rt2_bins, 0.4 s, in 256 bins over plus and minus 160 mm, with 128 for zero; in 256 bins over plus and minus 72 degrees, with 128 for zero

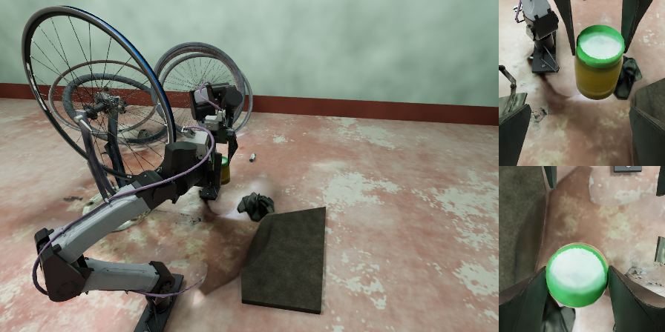R -125 -29 342, 1 78 -63, 100 -1 0, 52. L -99 50 347, -9 -97 -22, -100 9 0, 86. Camera -335 727 817, 12 -83 -54, -99 -15 0

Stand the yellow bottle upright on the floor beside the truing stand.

0 127 128 127 128 128 129 223 128 129 128 128 128 128 1
